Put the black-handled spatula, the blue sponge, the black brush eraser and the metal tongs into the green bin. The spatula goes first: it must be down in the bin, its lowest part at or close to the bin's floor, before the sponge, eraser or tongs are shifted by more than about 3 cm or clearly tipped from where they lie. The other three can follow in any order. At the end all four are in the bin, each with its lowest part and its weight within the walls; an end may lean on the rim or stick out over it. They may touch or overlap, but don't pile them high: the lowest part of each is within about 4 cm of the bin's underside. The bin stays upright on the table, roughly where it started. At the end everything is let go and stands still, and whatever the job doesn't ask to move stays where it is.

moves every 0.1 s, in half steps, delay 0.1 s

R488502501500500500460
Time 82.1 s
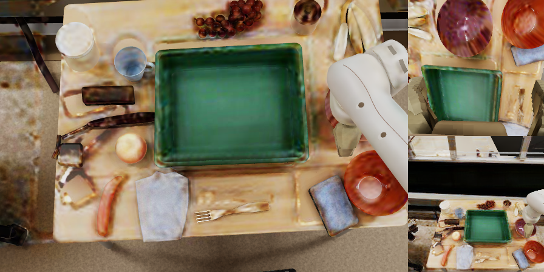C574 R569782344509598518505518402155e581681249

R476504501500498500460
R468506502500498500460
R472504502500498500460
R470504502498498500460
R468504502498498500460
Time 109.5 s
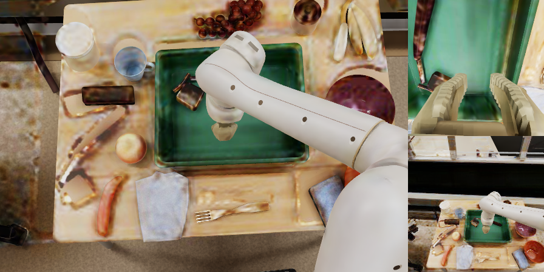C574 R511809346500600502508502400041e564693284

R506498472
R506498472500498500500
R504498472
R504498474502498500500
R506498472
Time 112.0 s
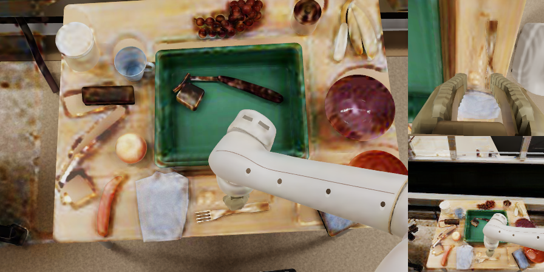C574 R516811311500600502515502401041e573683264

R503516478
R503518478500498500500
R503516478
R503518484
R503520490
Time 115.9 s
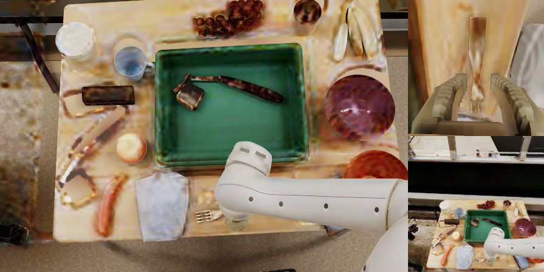C574 R517830304499600502518502402041e575692271

R500510498
R500508498
R500508498
R500510498
R500500500
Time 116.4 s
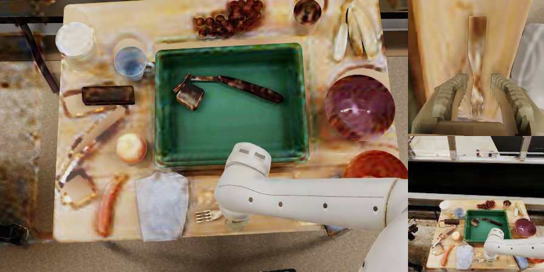C574 R517831304499600502517502402041e575693272

hold
R500498500
hold
R500500500500500500460
R500502500500500500460
R500502500500500500473
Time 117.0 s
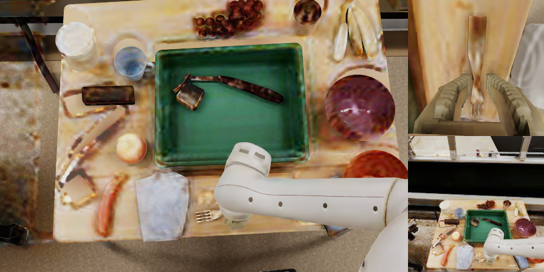C574 R517831304499600502518502402022e575693272

R500502500500500500484
R500502500500500500484
R500502500500500500484
R500480500
R500458500
R500438506
R499430510
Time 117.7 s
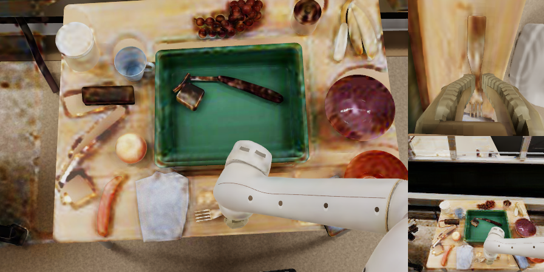C574 R517826303499600501518501402017e575690269

R497430522502504500490
R494434530502506500490
R489444543502506500490
R487454551502506500490
R485472545
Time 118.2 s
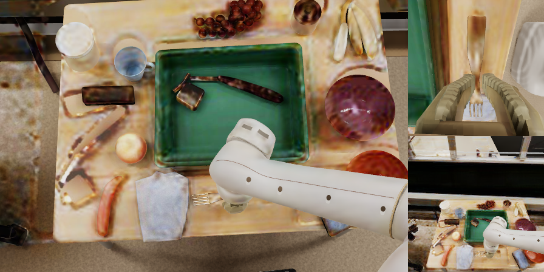C574 R515811310499600502514502401017e573683264

R490486533500504500490
R492492528
R490494527
R491494523500502500490
R493496524
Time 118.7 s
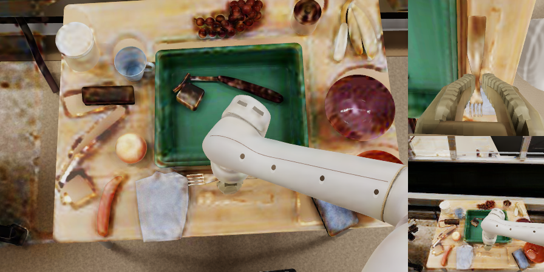C574 R513808318500600502512502401017e571684268

R492498526500504500490
R490500527
R490500529500502500490
R492500526500502500490
R493500524500502500490
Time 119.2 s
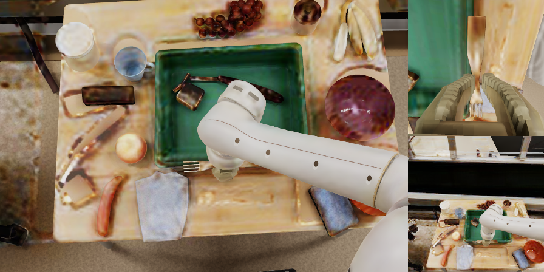C574 R511808325499600502509502400017e569685272

R494502526500502498490
R492504530500504498490
R490504529
R493504524
R493508522498502500490
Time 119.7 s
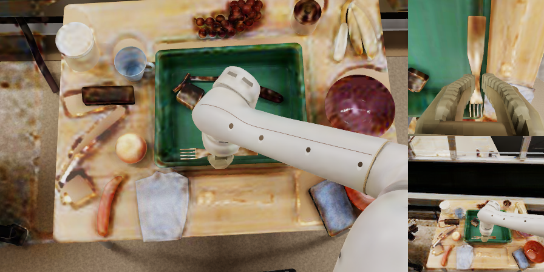C574 R509809332500600502507502400017e567688277

R495512524
R493516524
R493516524500502500490
R493512520
R495516516
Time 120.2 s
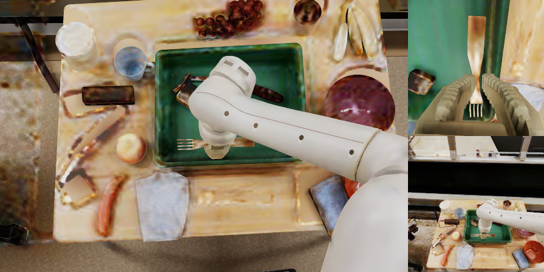C574 R507812337500600502505502400017e565692283

R497522514
R495526514500502500490
R495526514
R495522512
R498520508
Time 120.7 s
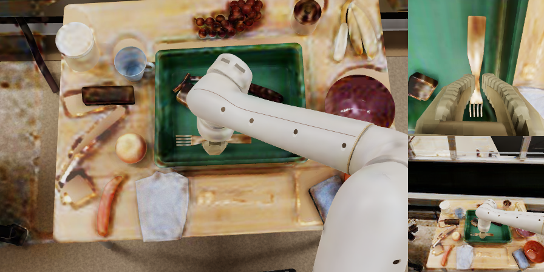C574 R507818341501600502504502400017e563695287

R498520506
R500520504
R498516502
R498514502
R500514502
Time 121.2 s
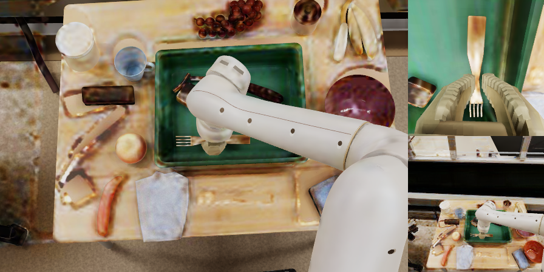C574 R506823342500600502504502400017e563698290

R500512502
R500510504
R498508504
R500508502
R500510502
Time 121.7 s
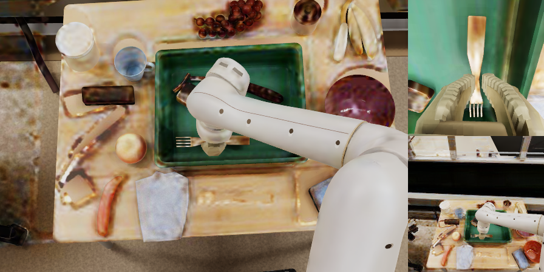C574 R506825342500600502504502400017e563700291

R500510502
R498510500
R500508502
R500508500
R500510500
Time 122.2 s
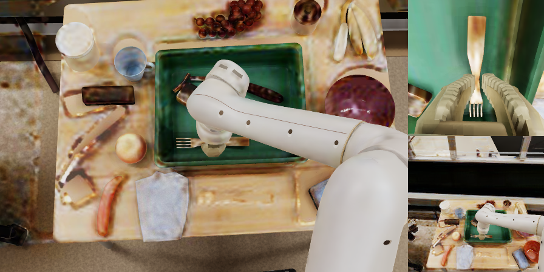C574 R506828342500600502504502400017e563702292

R498510500
R500508500
R500504500500502500517
R500502500500502500517
R500502500500500500514
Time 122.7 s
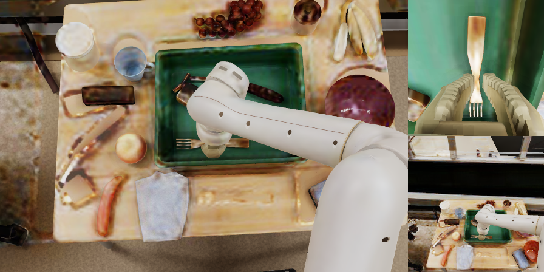C574 R506830342500600502503502400025e562703293

hold
hold
hold
R500478502
R500456502
R498436502
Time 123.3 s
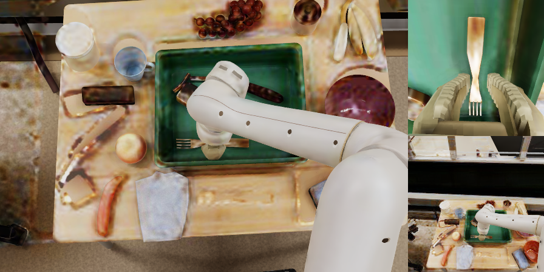C574 R506828342501600501504501400032e562701292

R500430502
R496426506502498500500
R490426507
R475434513502496502537
R465440518500494502537
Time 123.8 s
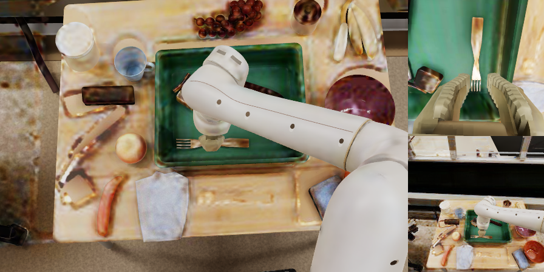C574 R504810343500600502505502400046e561693287

R463460516500496500524
R465476514502498500505
R471486510500498500500
R471486510
R473488508500496500500
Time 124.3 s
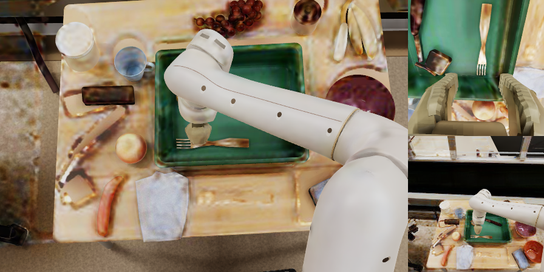C574 R497804346501600502508502400069e557691289

R475492509
R473494510
R471496512500498500500
R471498512
R475500511500496500500
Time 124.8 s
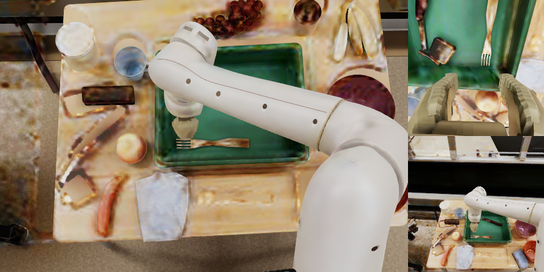C574 R491802349500600502510502401069e553691292

R477500509
R475500511
R473500512500498500500
R471500512
R477500509498496500500
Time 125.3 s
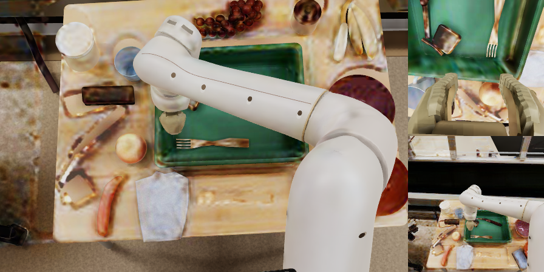C574 R484802351500600502512502401069e549693296

R475500509
R473500510500498500500
R471500510
R473500512500496500500
R477500511
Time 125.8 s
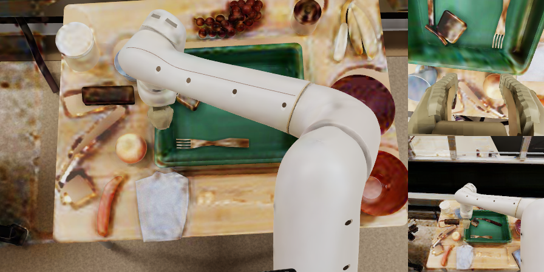C574 R478802354500600502515502401069e544695299

R475500511
R475500511500498500500
R473500510
R473500510500496500500
R475500511
